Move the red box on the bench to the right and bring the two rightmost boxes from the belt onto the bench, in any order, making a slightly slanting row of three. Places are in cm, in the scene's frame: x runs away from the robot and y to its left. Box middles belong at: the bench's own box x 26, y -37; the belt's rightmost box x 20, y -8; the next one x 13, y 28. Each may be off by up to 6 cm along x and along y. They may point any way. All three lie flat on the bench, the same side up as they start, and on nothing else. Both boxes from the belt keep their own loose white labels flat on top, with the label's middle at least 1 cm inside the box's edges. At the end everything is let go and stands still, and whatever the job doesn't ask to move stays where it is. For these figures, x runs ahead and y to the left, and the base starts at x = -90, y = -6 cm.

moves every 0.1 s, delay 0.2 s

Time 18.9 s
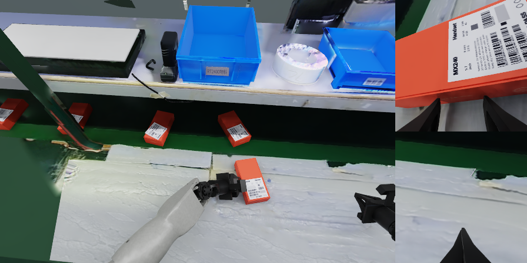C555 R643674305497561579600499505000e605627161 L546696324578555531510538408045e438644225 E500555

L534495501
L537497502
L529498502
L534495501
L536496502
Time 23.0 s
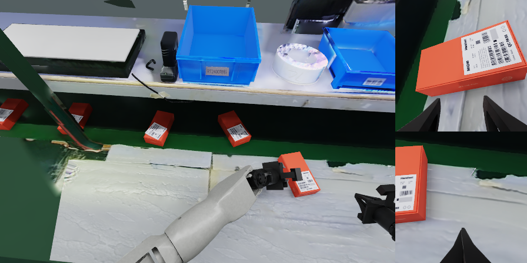C555 R643674305496561579600499506000e604628162 L589681328578555531510538408045e464643241 E500555

hold
R495500505500498500500 L497500504
R491501510500496500500 L494499506499498499500
R484501520501494499500 L487500512499494499500
R479500528501492498500 L483501515498492500500
R484498525502493498500 L487502510499493500500
R485497526502493499500 L488503508498494500491
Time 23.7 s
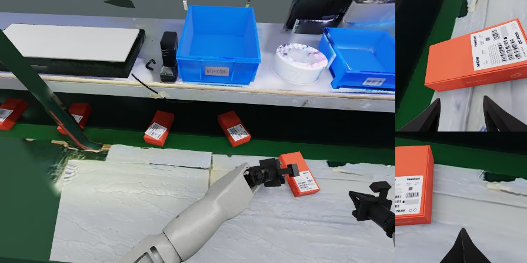C555 R637675310491561579599498512000e606629165 L584679334576554535516537408045e464643241 E500555

R483500527502492498500 L485502510498493500491
R478501531501491498500 L483501513498491500495
R486498522502494499500 L488501509499494500500
R489496522502494498500 L490502507498495499500
R485499525502493498500 L487502510498493499500
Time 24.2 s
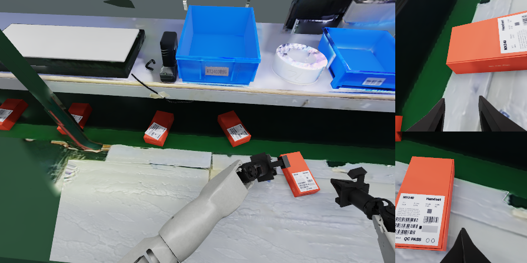C555 R627676323481559578597497525000e611631175 L577680340571555543527535410036e463644239 E500555

R477503529501491498500 L483502513498491500500
R486497523502494499500 L490502507499495500500
R488496523502494498500 L491500507499495499492
R486498526502493498500 L487500511498493499492
R478502530501491498500 L483502514498491500495
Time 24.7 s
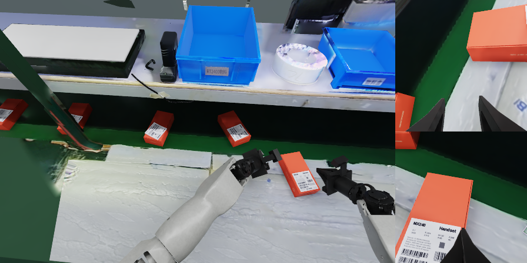C555 R619676333475558577593494535000e615633185 L571680345567556548536532412033e462644237 E500555

R486497523502495499500 L490501508499494500500
R488496523503495498500 L493500506499495499496
R485498525502493498500 L489500509498493499500
R478503529501491498500 L486501512497492499500
R487496523502494499500 L491500509499495500500
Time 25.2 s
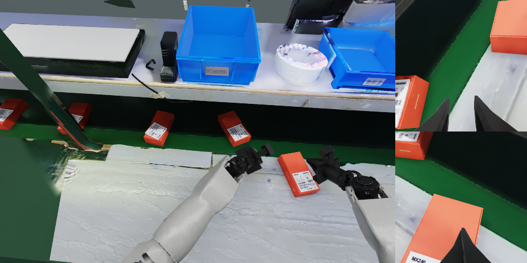C555 R610679343467558574588491546000e617634195 L563681351561558554547530417024e463644236 E500555

R490494524503494498500 L492500509499495500495
R485498526502493498500 L488501511498492500495
R478504529501491498500 L485500514498491499500
R486497523502495499500 L492500508499495499500
R488495524502495499500 L492502507499495499500
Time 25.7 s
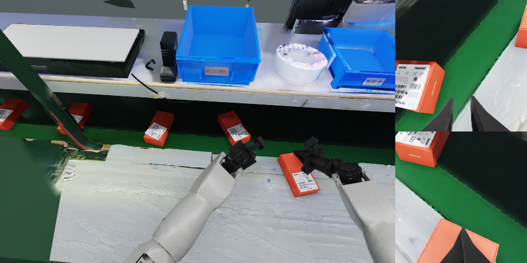C555 R601680353460558571582489556000e619635207 L557680357555559560556528422019e464644236 E500555

R484498526502493498500 L487503510498493500500
R478503529501491498500 L484503513497491500500
R487496523502495499500 L491502508498494500500
R488494524503495499500 L492501508499494499492
R483498527502493499500 L489502510498493499492e501499503
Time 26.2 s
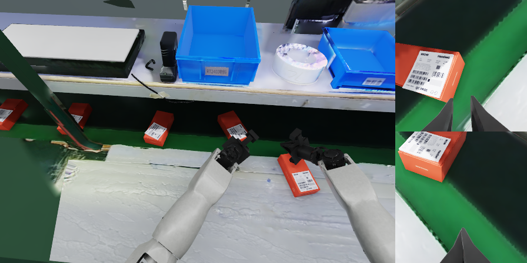C555 R591680366452558566574486566000e617635222 L549680364547560565565525429019e466644236 E500555

R477504529501491498500 L486503512497492499495e502499504
R485497523502495499500 L490502509499495500500
R486494524503495500500 L487499512500494501500
R483498526502493499500 L487499514499493500500
R480505527501492498500 L487500514498492500500
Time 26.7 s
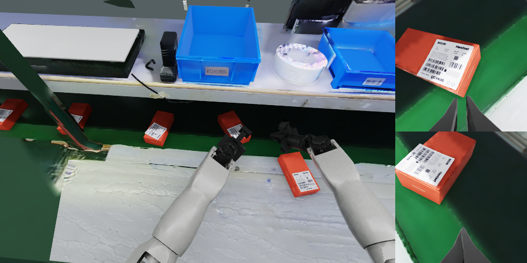C555 R583680376446557562566483573000e614634235 L543681367541562567572522435010e468644236 E500555

R483496523502495499500 L492499510499495500500
R486493521502496500500 L495499508499496499500
R488498517501495500500 L494500508499496499500
R490503515500495499500 L493500508499495500500e499498506
R491501513501497499500 L495500507499496500500e497498507
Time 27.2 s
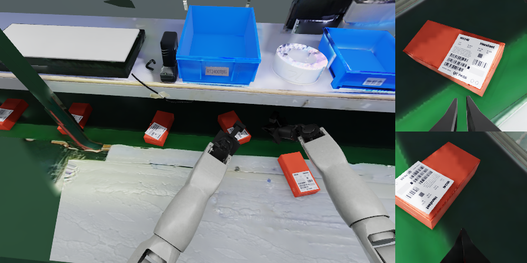C555 R575681386441557557557480580000e610632248 L537681373534563570579521442010e470643238 E500555

R491498511501497500500 L496499506
R493498508 L495500505500498501500
R495499507501498500500 L496502503500498501491
R496500506 L496502503500498500491
R495501506500498499500 L496501503500498500500
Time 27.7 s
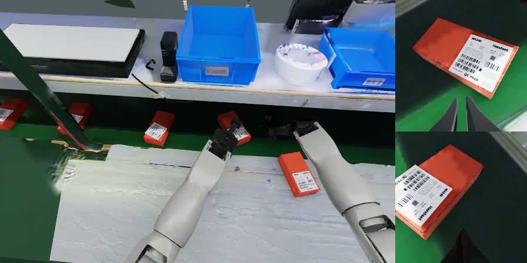C555 R572681391439557554554480582000e607631254 L535680375531564571581520446005e470643240 E500555

R494500506 L498500503
R495499506501498500500 L500500502499498500500e497499504
R497499504 Le497499504
L501499502
hold
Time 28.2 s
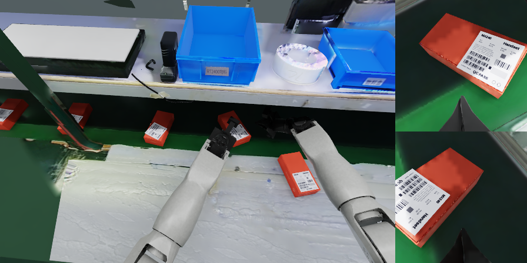C555 R570682393437557553551479583000e606630257 L533681377529564571584519449000e470643240 E500555

hold
hold
hold
hold
R499504498 L501504501502502499500
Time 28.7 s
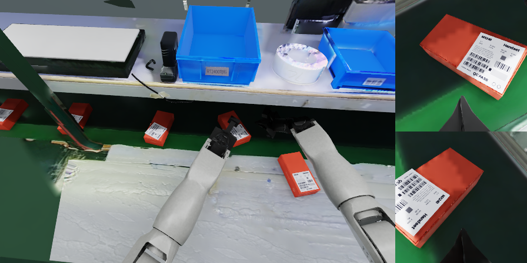C555 R570682393437557553551479583000e605630258 L533681377528564571584520449000e469643241 E500555

R499508497500501500500 L502508501504505498500
R497518496500503500500 L503519501505507498500
R496526495500503500500 L503527502505507498500
R494534492 L504531502504505499500
R493533493 L505529502
R495522497 L505519502
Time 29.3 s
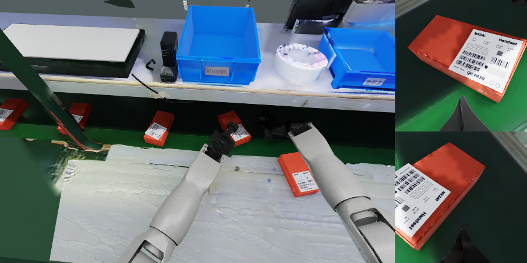C555 R569690392439557555553478582000e603631257 L534690378537558573579521443000e467642242 E500555

R493514498 L510511504
R493511498 L513507505e505496511
R493508498 L513504505e503496511
R491505497 L511502504
R492503497 L507500505
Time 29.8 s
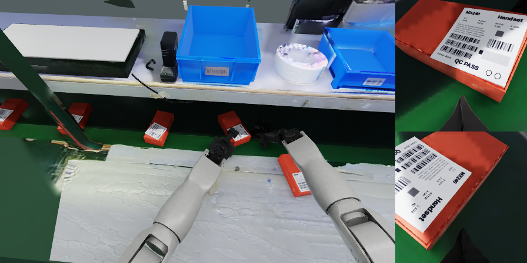C555 R566698390439557554553479582000e599632257 L537698378538558572578522442000e468642245 E500555

R494501497 L509499504
R493502496 L510497504
R493502496 L512496504
R493502496 L509497504
R492501495 L508497503e499497507
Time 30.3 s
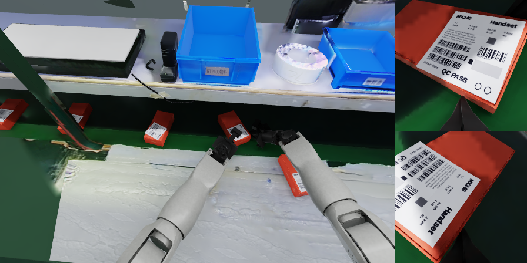C555 R563698390439557555554478582000e598633257 L540699380537558572578522442000e470640247 E500555

R491502495 L509496502e498497507
R491502494 L508495502
R491502494 L508495501
R491502494 L509495500
R491502494 L509495500
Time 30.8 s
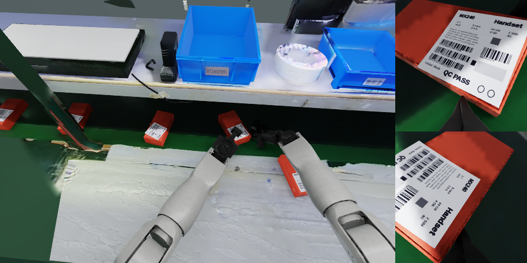C555 R563698390441557557555477580000e598633256 L540700381536558573579523443000e470640249 E500555

R491503494 L508495500
R492502495 L508495500
R492502495 L508495500
R493502495 L507496500
R493502496 L507496500
R493502496 L507496500
R493502496 L507496500
R493501496 L507496500
R494502496 L507496500
R493502496 L507496500
R493502496 L507495500
R493502496 L507496500
R493502496 L507496500
R494501496 L506495500
R495500497 L505494499
R495498497 L505494499
R495497497 L505493499
R496494498 L507490499
R497492499 L508488499
R497488500 L509483500501502497500e493500502
R499485502 L510480500502502497500e493500502
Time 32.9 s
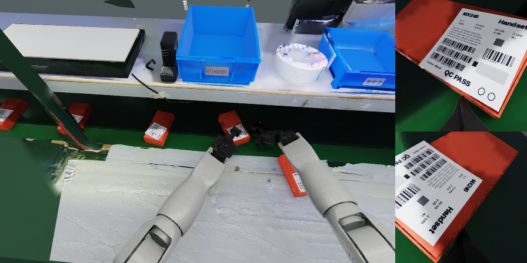C555 R562698389440558555554478581000e599633255 L538700381534560572579523443000e469640249 E500555

R499482503 L510477501502502498500
R499480504 L511475502502502498500
R500485504 L512479501502502497500
R500490504 L512485501502502497500
R499495503 L511490500501502497500
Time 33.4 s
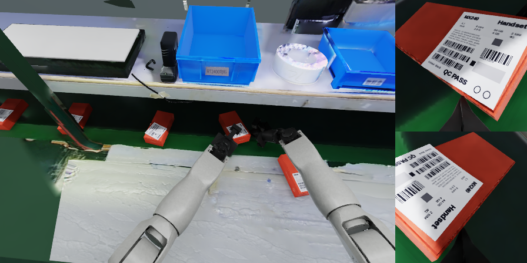C555 R562693388440558555554478581000e600634253 L538694381535560572579523443000e466640249 E500555

R499495503 L511491500501501497500
R499495503 L511491500501501497500
R499496502 L511491500501502497500
R499496502 L510491500501502498500
R499497501 L510492500
R498498501 L509493500
